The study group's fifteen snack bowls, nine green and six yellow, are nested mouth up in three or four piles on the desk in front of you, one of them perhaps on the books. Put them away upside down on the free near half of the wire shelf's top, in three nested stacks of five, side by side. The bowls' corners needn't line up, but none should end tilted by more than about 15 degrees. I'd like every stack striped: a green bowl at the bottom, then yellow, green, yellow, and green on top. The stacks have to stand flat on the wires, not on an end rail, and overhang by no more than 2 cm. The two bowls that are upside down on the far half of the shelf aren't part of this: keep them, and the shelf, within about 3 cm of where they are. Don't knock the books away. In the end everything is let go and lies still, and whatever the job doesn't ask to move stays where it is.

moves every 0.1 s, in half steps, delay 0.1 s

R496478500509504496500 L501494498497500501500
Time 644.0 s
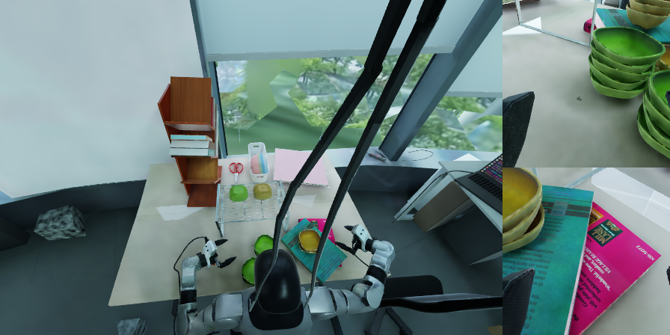C548 R594731349435547559564493576085e595710285 L479733337586519547549490413084e446727268

R492454502515506492500 L503486495494500503500
R478426507524506490500 L504480488490502506500
R468408512527504492500 L505478487489502508500
R470426509521504495500e509474471 L506484489491502504500
R466428509518502496500e508472477 L507484488491502504479
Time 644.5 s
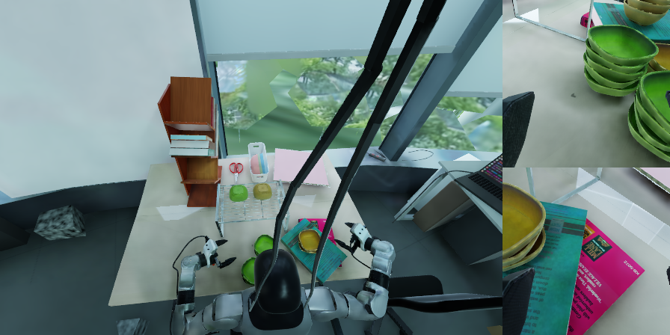C548 R590720349441545567566480572085e596708280 L480731335586526544549486414084e443724267

R457428509518502496500 L506484485490502506479
R451426510520502497500 L507484483489502508488
R447430510517500498500 L507484483490500506500
R444434511514500499500 L508484481490500506500
R441436512514498499500 L508484481490500506500
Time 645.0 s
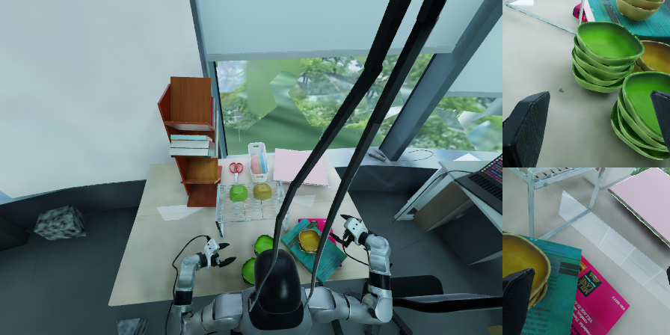C548 R580707351443540571565470569085e597703278 L481728331585533541549481415064e441720266

R437442512514498499500 L509484480490502506500
R432446513513496500500 L507486479490502506500
R430452512512496502500 L507488479490502506500
R455470508508496502500 L505492487493500505500
R454480509504496505500 L505492487493500505500
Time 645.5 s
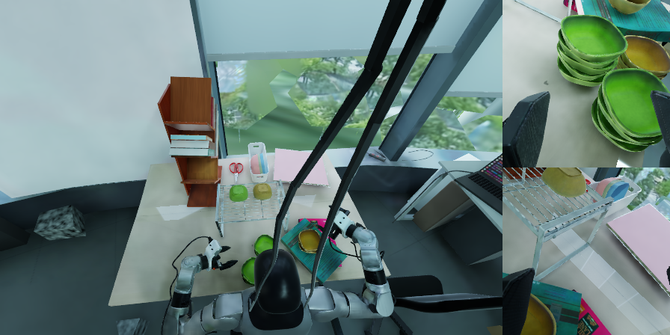C548 R566696354440534573562462569085e598699281 L483726327584539537548477415064e439716265

R444478515506494506500 L504492484492500507500
R428474516509492505500 L506490480490500506500
R425484517508490507500 L506492480489500508500
R428490516507488508500 L505494482487500507500
R434492517508488511500 L504496484489500508500
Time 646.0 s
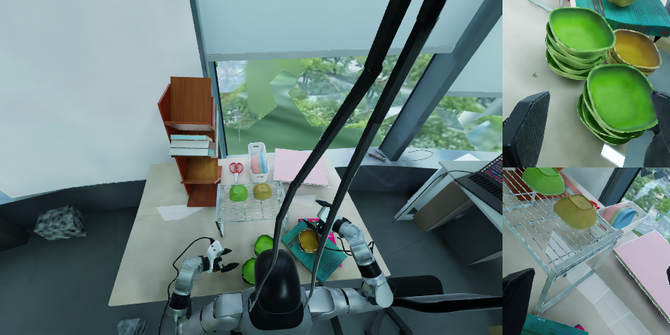C548 R551691356434528570557458570085e597695286 L485725323582546534549474417064e438713265

R462498511502494508500 L501496489494500503500
R469502511502494508500 L502498492494500503500
R471500512505492507500 L501500494494500503500
R467496512507490508500 L501502494491500504500
R474500511505494507500 L500500496494500503500
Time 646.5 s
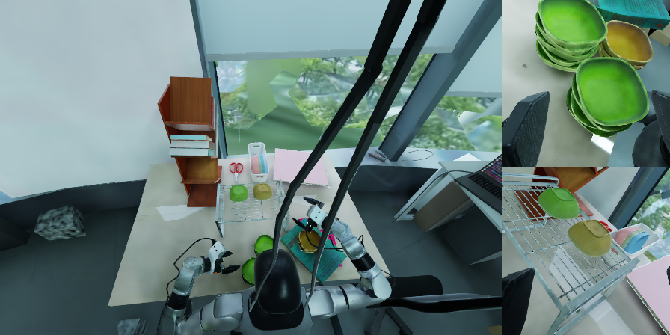C548 R541690358428523565553458573085e596693290 L485725321581550530549471418064e437711265

R483502511503496506500 L500500496494500503500
R489500508502498505500
R492500507503496506500 L498502499495500504500
R491500509505494507500e497526514 L498502499495500504500
R488498509510492507500 L498504499493500505500
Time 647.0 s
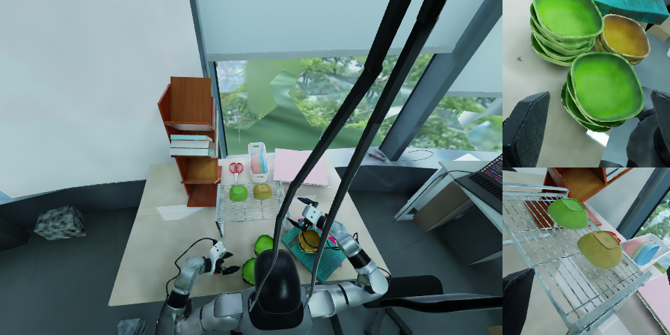C548 R538692359424520562552460576085e596694293 L486725320580553528549469418064e437710266

R488498509510492507500 L499506497491498504500
R494498506507496504500 L498506499494498503500
R499494506 L497504501
R503490504 L496500503
R503490504 L496500503
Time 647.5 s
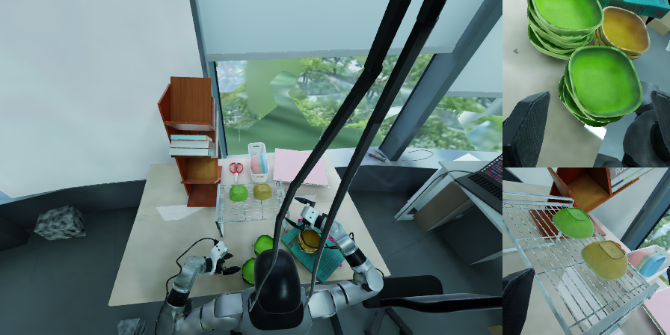C548 R535692359421515559549459577085e595698295 L486726319579556526549467419064e436708267

R503492504 L496500503
R503490504 L496500503
R503492504 L496500503
R501494503
R502496501
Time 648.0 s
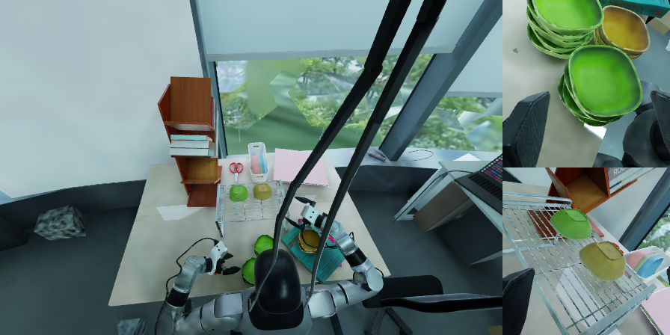C548 R536692360421515560550458576085e595698295 L486726319579556526549467419064e436708267

hold
hold
hold
hold
L517518514500500500466
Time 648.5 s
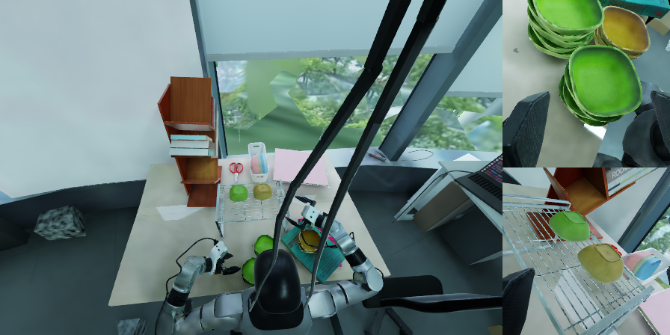C548 R536691360421514560550458576085e595698295 L486726319579556526549467420064e436709268

L537538529500498500466
L535538523498498499479
L535542514495498497500
L533542515
L533540518
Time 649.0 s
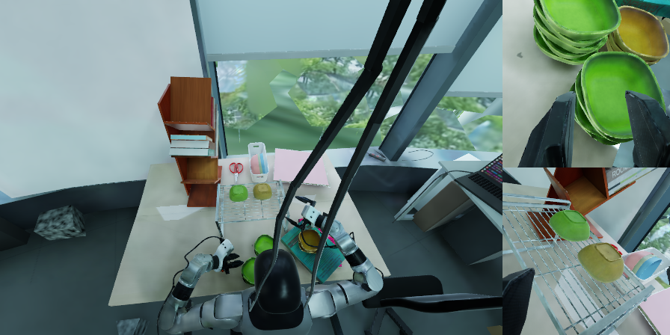C548 R536691360421514560550458576085e595698295 L492733325578556527551468420031e436711272

L522530510
L517528507
L517522507
L516520509501498498500
L515518506
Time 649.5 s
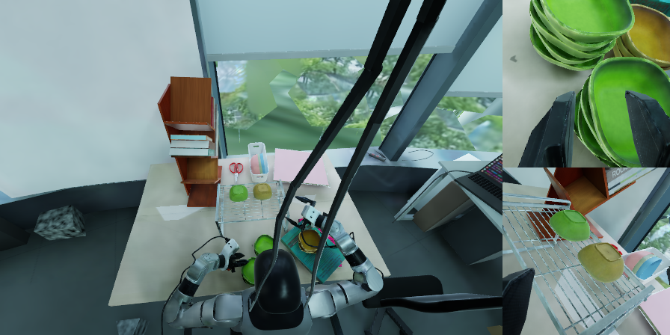C548 R536691360421514560550458576085e595698295 L496739327578556527552466421031e438715275

L513516505
L510510503
L510508503
L512508504
L514510503
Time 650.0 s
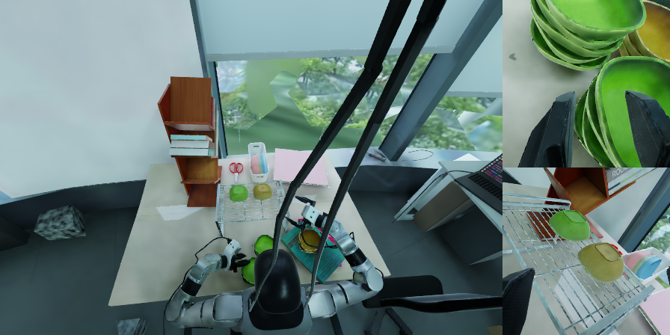C548 R536691360421514560550458576085e595698295 L497742328578556528552466422031e439717276

L511508501
L507502499
L506498501
L507496499
L507496499
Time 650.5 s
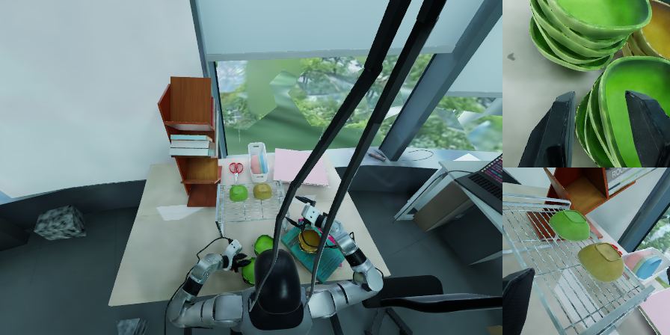C548 R536691360421514560550458576085e595698295 L498743328578556528553466422031e439718276

L505498498
L505498498
L504498497
hold
hold
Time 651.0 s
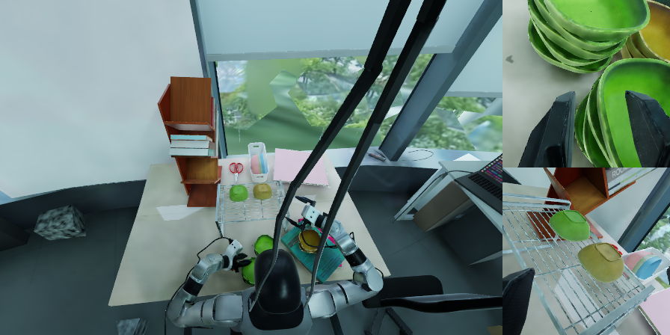C548 R536691360421514560550458576085e595698295 L498743328578556528552466421031e439719276

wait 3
L497500501
hold
L497500501
L495502502
L496502500
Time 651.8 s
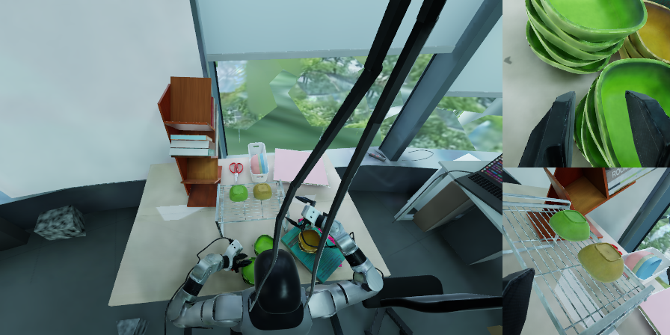C548 R536691360421514560550458576085e595698295 L498743328579556527551466421031e439719276

hold
hold
L499500502500498500470
L499500502500500500470
L499500502500500500483
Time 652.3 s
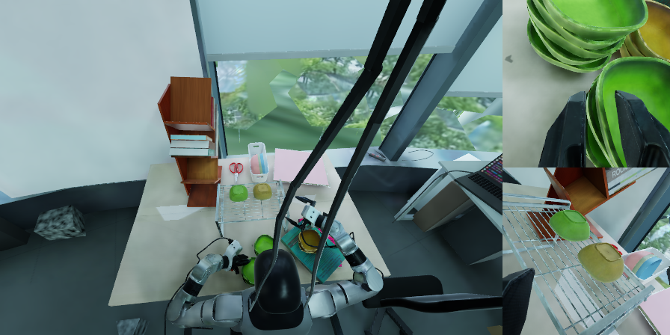C548 R536691360421514560550458576085e595698295 L498743328578556528552467421002e439718276

hold
hold
hold
L500470500
L500440500
L502448496
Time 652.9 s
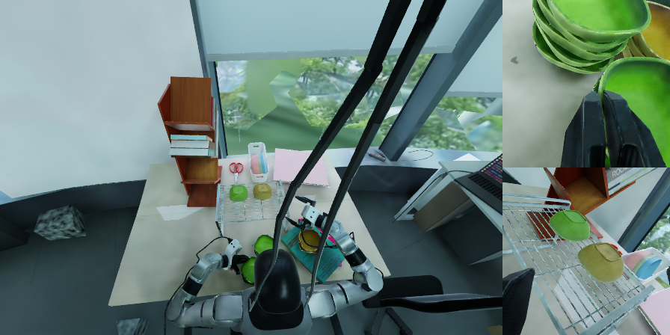C548 R536691360421514560550458576085e595699295 L497739330577556529553468421002e439717277

R496500498496500516485 L506454494499502490499
R493500496492498532485 L505454498501502482499
R487498491490496544491 L505438507504502471499
R483494486491496547500 L506432514506504464499
R478496481492496548500 L508426523507504458499
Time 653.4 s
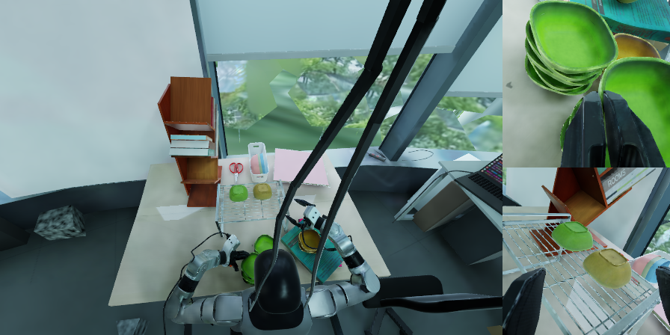C548 R535693360420501560557475578070e594706294 L498728330585545528546462420002e438716279

R474496477492494548500 L510426528507504458499
R471494473493494546500 L511424531506504455499
R468496471493494546500 L512424532506504455499
R467496469493492546500 L513424534505504457499
R467496469493490546500 L512422536505504457499
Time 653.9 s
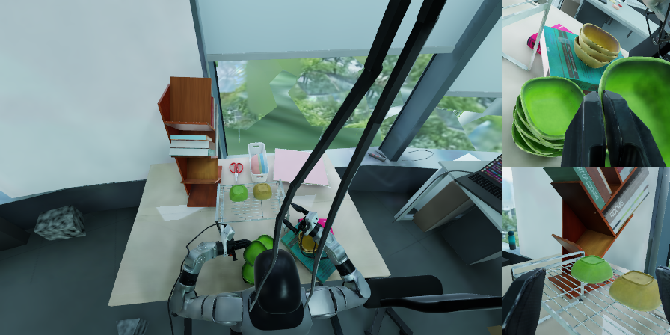C548 R530692355423475559561501580070e590718292 L501711337595515527531456416002e441718285

R470492468494488545500 L514422537505506457499
R470490468495488543500 L513424539503506456499
R478492474498490529500 L509450525502504471499
R479488475498490529500 L509450525502504471499
R480486473498488533500 L511440531504504468499
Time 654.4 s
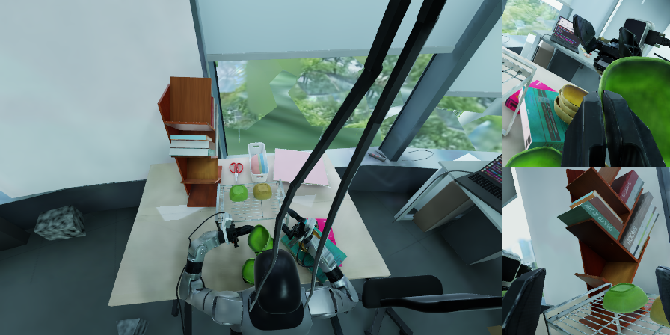C548 R527690351431455556554520582070e583728290 L504697344596490525517452414002e445720295

R481488476497490526500 L511448526504504472499
R483484477496488528500 L510450528502504471499
R482478474498486533500 L513442530504504468499
R483470473497482544500 L517426536507506458499
R485466474497480544500 L514428537507506458499
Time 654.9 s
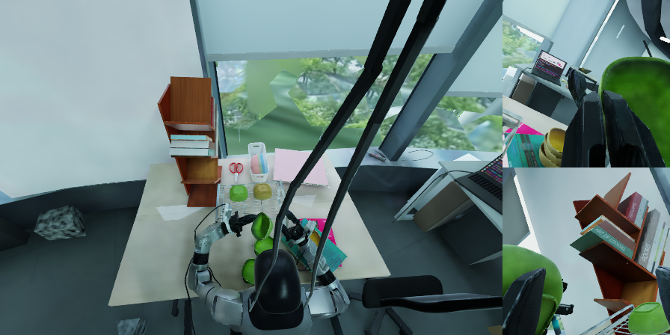C548 R526686348442440554542534584070e576734289 L507684352591466522504453412002e452721303

R486460475496478546500 L512432536507506458499
R488454475498476546500 L513436534507504461499e558500545
R491452479496476546500 L515442531507504461499e561500539
R492452482497474544500 L514442528507504461499
R491452486497474544500 L510448524507504461499
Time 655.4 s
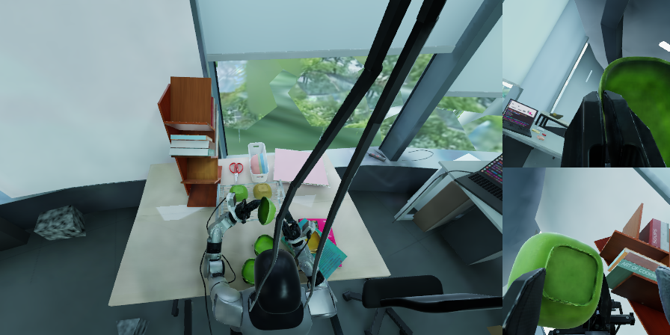C548 R526677346459424550519547586070e567738292 L509670360577438517487458410002e464722312

R491452488495474543500 L513450518510504460499
R488458496495478534500 L513458509510504460499
R485460499497482523500 L516462504510504460499
R484474496498486512500 L513476498508504477499
R484488491500490504500 L510484494506504489499
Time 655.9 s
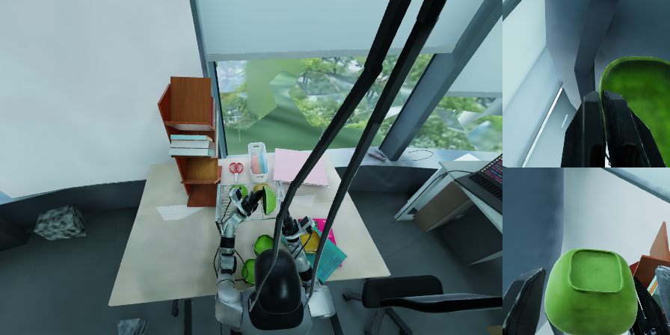C548 R527668347472417548499550586070e560738296 L510663363556418513474468409002e474722315

R485498490499492502500 L509490491
R486496488502492501500 L512488491504504500499
R486496488502492501500 L512488491504504500499
R484496487502492501500 L513488489504504500499
R488496489502492501500 L510492490
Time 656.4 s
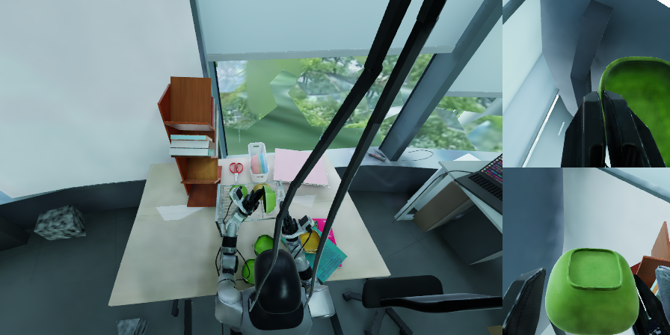C548 R526668347472417548498551586070e559738297 L511662363555417513474469409002e475721316

R493496492 L507496492
R496496495 L503496495
R497498496
hold
hold
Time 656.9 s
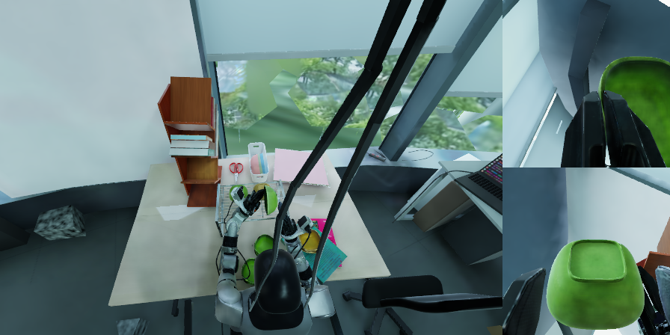C548 R525667346471417547495550586070e558737299 L511661362555417511473470408002e475721316

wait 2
R493484510501498498500
R484466517501494494500
R481460526499494493500
R484464530497496494500
R487470529496496495500
R488472526497496494500
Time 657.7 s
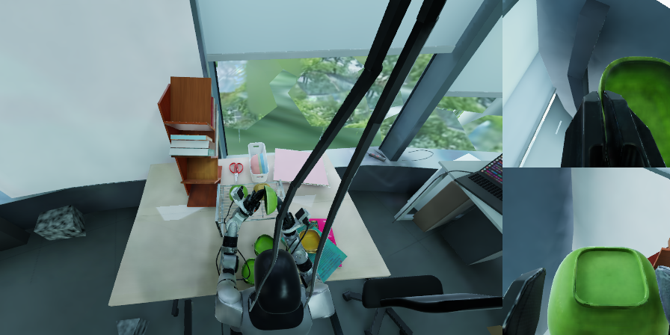C548 R521659348466417543492548587070e558734306 L511661362555417511473470408002e475721316

R492480523
R494482520
R498490512498500499460
R501496507498500499460
R502496501502500501460 L503504504
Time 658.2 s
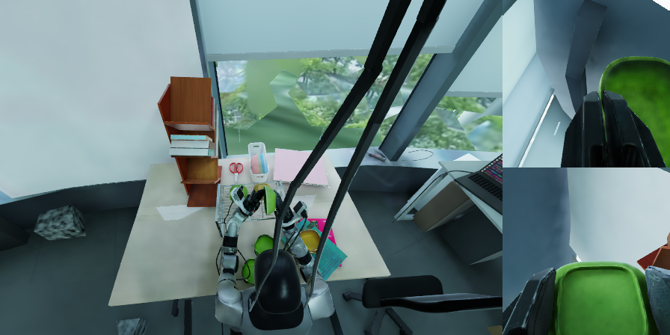C548 R520656352464418545492550586049e557730311 L511660362554417510473471408002e475721316

R500496500503498499460 L504504502
R500496500503500499460 L504504502
R500496500501500498460 L504504502
L501504503
L501502503
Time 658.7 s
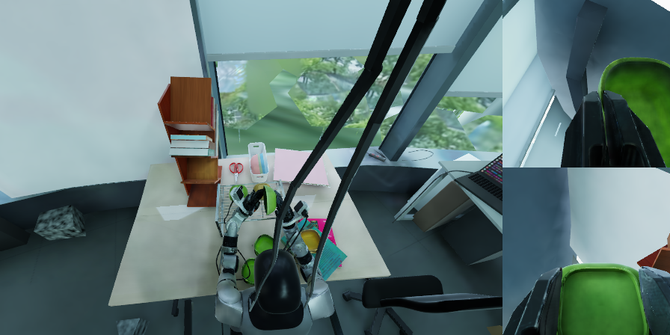C548 R520656352463418544492550586049e558730311 L511660362554417511473471408002e475721316

hold
hold
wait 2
L499502502499500502529
R505498498 L497504501499500502529
R512504504501500498490 L487510495500498504520
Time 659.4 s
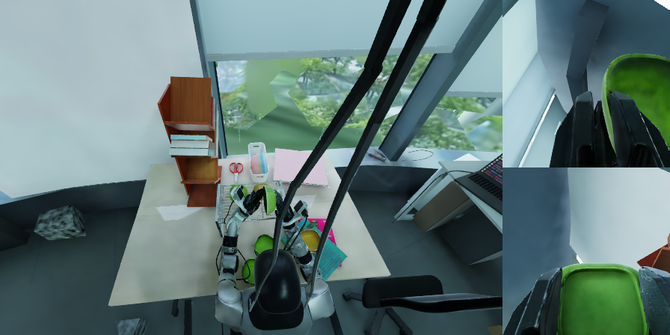C548 R519655351462418543492549587049e559729311 L512662362556418511473469409027e474721315

R519510510500500496490 L474516493501496507500
R515522519501498482490 L471524487500496521500
R509530525500498470490 L471528482497496530500
R499538531503496461490 L474538477495496538500
R494542533502494458490 L478542473495496538500
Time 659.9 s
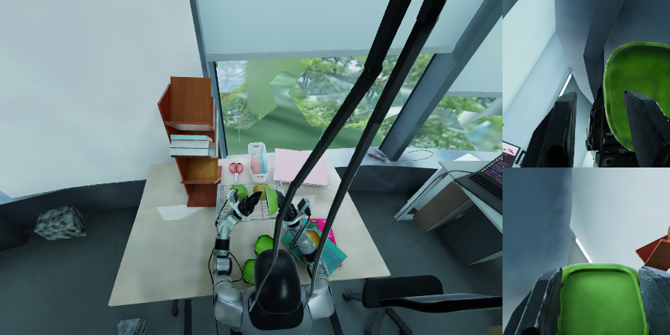C548 R520658353448423537498545589049e566726312 L508670362571432517484460410029e466723312

R486548538503494456490e528476506 L481548472495496538534
R482548538505496457490e517474511 L482552470495494538534
R475554541506498455490 L483556468494494540521
R472560544508500452490 L484558466494494540500
R466566546507498454490 L484560466494494540500
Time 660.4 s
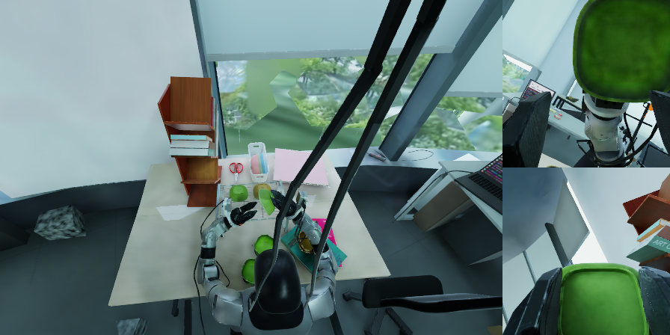C548 R514667358423443529507537593049e571719315 L505686356589461525503450413063e455723304

R465570547505498453490 L485562469497494539500
R463572548505498453490 L485564469496494541500
R463572548506498451490 L487566470496494541500
R464574546508500452490 L488564471496494541500
R467574548508500452490 L489562474496492541500
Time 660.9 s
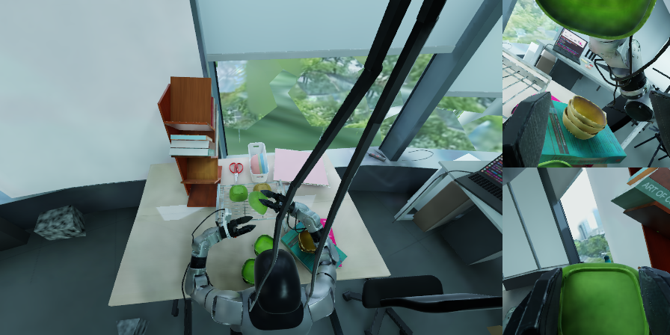C548 R504680366406472520513525596049e569709321 L503704350595493530522448417063e447721296

R469572545508500452490 L488560475498492542500
R470572543508500452490 L487558477495492543500
R475570539507500454490 L487552482496492541500
R479562534507500458490 L491546484495492538500
R490544527507502470490 L492530489497496526500
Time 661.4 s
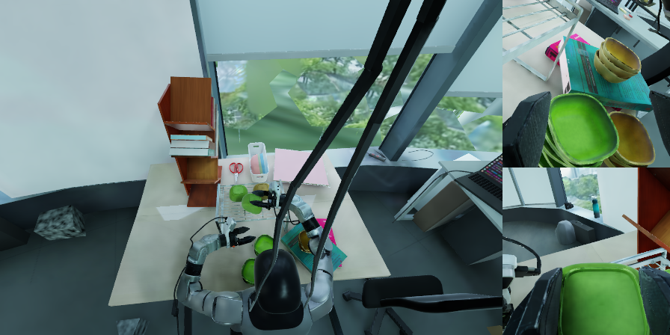C548 R495694372401505515516513598049e562700326 L501719345590527534543455422063e443719291

R495536522507502474490 L494522490497496523500
R497530519506502476490 L492518493497496523500
R495524518506500476490 L495514493498496521500
R499520515506502480490 L496510495498496517500
R501520514504502484490 L497506496499496515500
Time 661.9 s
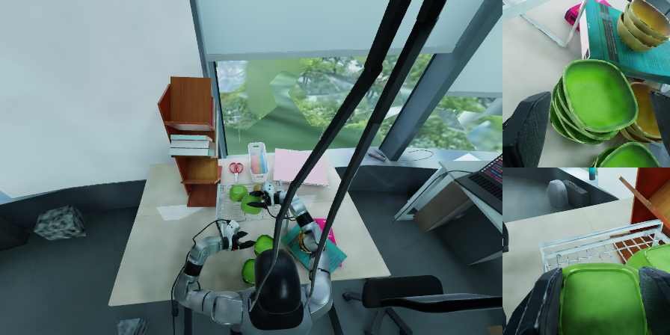C548 R493701375404523514516505599049e556696328 L501725343583544534552460425063e441716291

R503518511505502487490 L496502498499496515500
R501516510505502487490 L495502497498496517500
R501514510505502487490 L494504499498496517500
R500510509504500488490 L496502498498498512500
R502506508504502493490 L498498499499498506500
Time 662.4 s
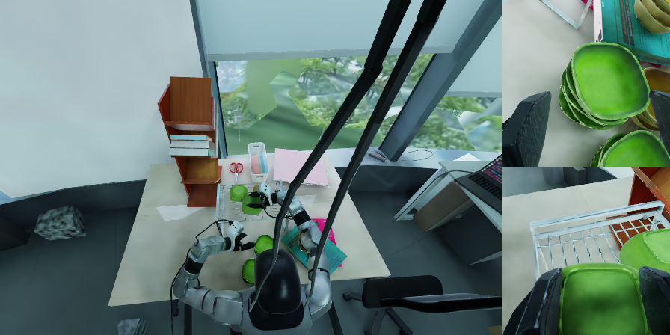C548 R493705375407534514515501599049e554694328 L500728343575556535559466426063e441713293

R504500509 L497494501
R503496506 L496492503
R503498506 L496490503
R503498506 L495488504
R503498506 L498490504
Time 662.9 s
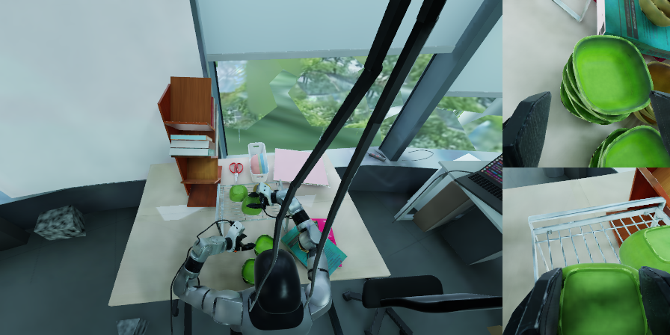C548 R493705376407535514515500599049e553693328 L500728343574557535560467427063e441713294

R503498504 L499494502
R503498504 L499496502
hold
hold
hold
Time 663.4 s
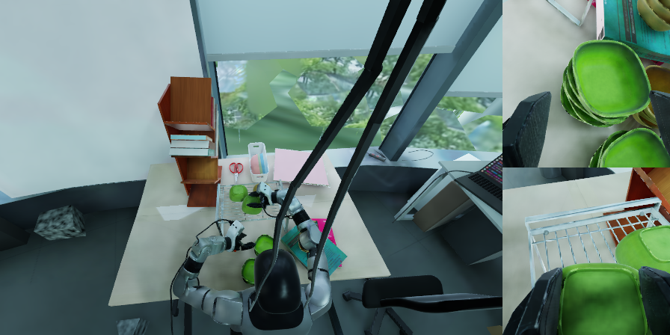C548 R493705376407534515516500599049e553694328 L500727343575556535559467427063e441713294

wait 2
R501516498 L513518514501490498467
R502530496 L529534527501482498467
R500532496 L540548531499478497480
R499524497 L539552528500476500500
R498520499 L531550523500476500500
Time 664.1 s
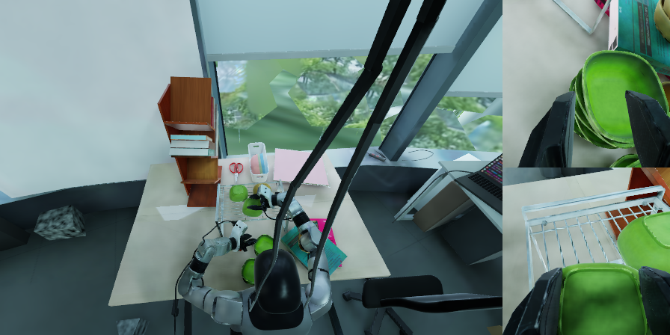C548 R494710376407534515516501599049e554696328 L505734348571555544567465435031e445719295

R498520499 L527546521502476501500
R496518498 L518536517504482502500
R496516498 L517528511504490502500
R498512499500498500522 L508514507504496502470
R498508499500500500522 L508506502502500501470
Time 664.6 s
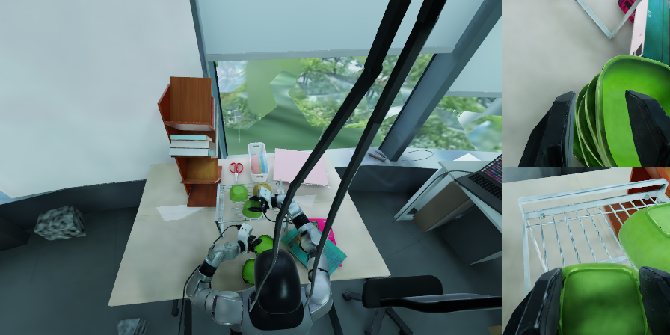C548 R493713376407534515516500599050e555698328 L508741351565554553575465444017e449726294

R499504497500500500519 L504502500502500501483
R499504497 L505502498
L505502498
L505502498
L504502497
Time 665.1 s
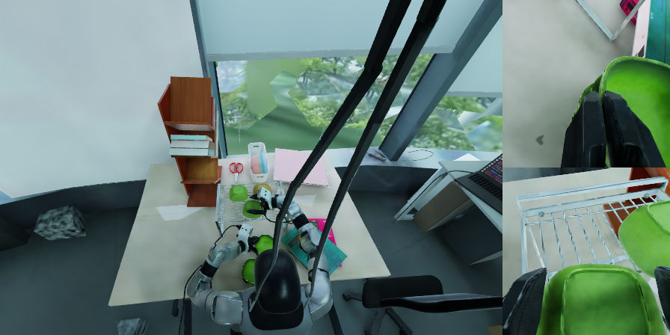C548 R493714376407534516516500599069e555698328 L509741352565554554575465444002e450726295

R499482497 L504472497
R499462497 L502442496
R500452491496500507500 L499432493503504490499
R499454486492500519500 L494442490506504480499
R501454469487500532500 L483452489513504471499
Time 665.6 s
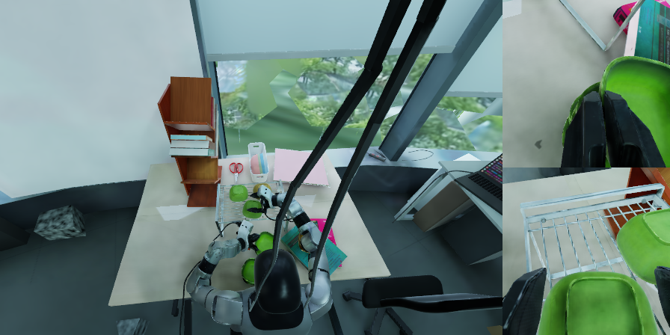C548 R494708375407532515517501599069e557698327 L508733351567552554574464443002e449724295

R505456457483502541500 L477448488519504465499
R508448443483502545500 L469442490524502463499e496526444
R505438432484502546500 L464438492525502461499e499522447
R510432426484504546500 L462436491525504461499
R517432423486504547500 L460436490524506463499
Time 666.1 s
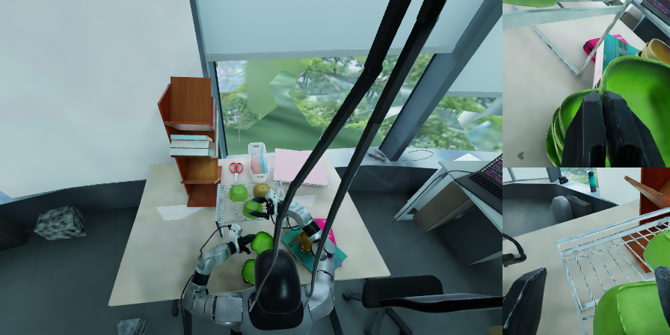C548 R496703366402510517519519596069e567706323 L504724348578528556562453437002e448728286

R524432422486504547500 L465432493524506460499
R527432424488506548500 L466432495521506461499
R532432428491508547500 L472432501519508460499
R536432433492510548500 L477430501516508461499
R542436443493512546500e507556445 L485428508515510460499
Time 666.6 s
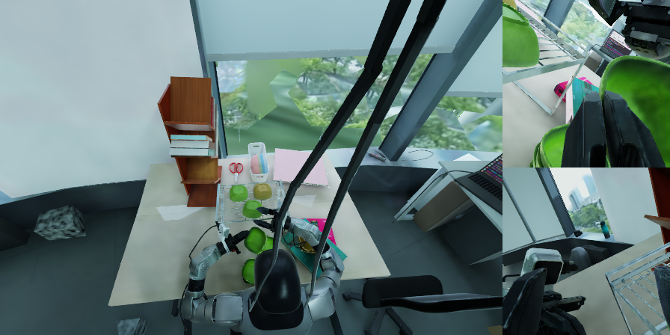C548 R502691350406478525516537592069e575720311 L497709346585493553542449425002e448730282

R544440449493512546500e498556444 L491422509513512459499
R547446459494512545500 L500422516511512458499
R548452465494512545500 L507422517508514459499
R547456475494514545500 L517424523507514461499
R548460483494514545500 L522424527505514462499
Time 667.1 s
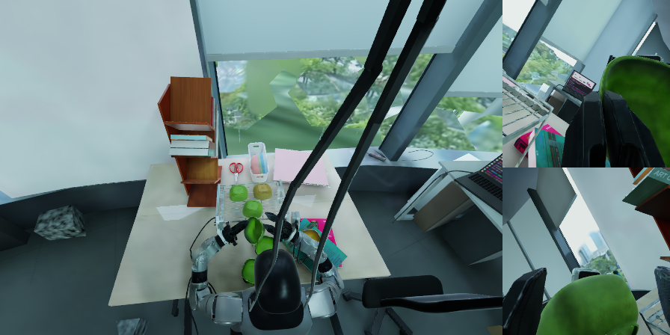C548 R512681342420451535510547588069e575730300 L498691350583464543520447418002e453731290

R533474490498510529500 L516452520501510473499
R530478496498508529500 L518454521501510473499
R531478501499510531500 L525448525502512471499
R527484501497508526500 L523452521503510474499e546500545
R523484503499510527500 L526454523500510475499e551498544
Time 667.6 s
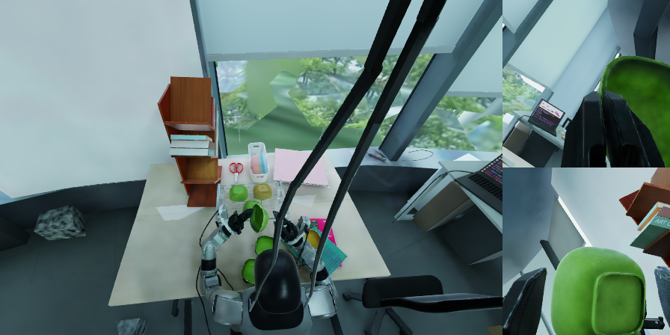C548 R519675341438434542504550586069e569736295 L503679355575445536502447415002e460730300

R521484507498510529500 L528454524500510475499
R520488506499508527500 L525458520502510479499
R514492508499506522500 L524468520500508479499
R509494509498506521500 L525470516500508479499
R506494510498506521500 L526468512501508480499
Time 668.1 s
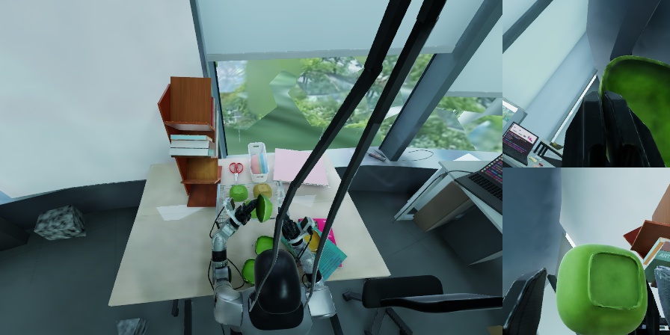C548 R524671343455423545499551586069e563738294 L507670360566432532488448416002e469729307

R503494506499504518500 L522474510501508485499
R501498503500502509500 L516482504502506492499
R497490505501502514500 L520476504502508483499e543494514
R497480510500504521500 L527464505502512471499e558492515
R496484507499504518500 L523470503501510478499
